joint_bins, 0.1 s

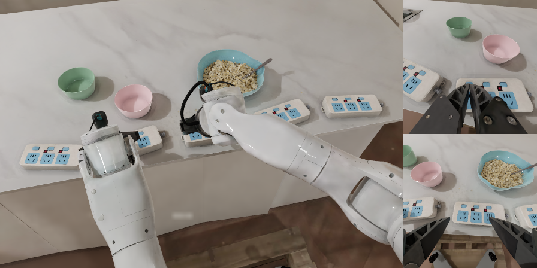R joints -35 -71 33 -77 101 40 -67, 599 -62 107, 58 0 -82, 1 -100 0, 75. L joints 55 -102 -102 -70 16 57 0, 639 190 60, 67 7 -74, 11 -99 1, 0. Camera 92 84 791, 56 -15 -81, -26 -96 0

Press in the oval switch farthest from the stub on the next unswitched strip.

128 128 128 128 128 128 128 255 125 128 127 134 128 125 129 0
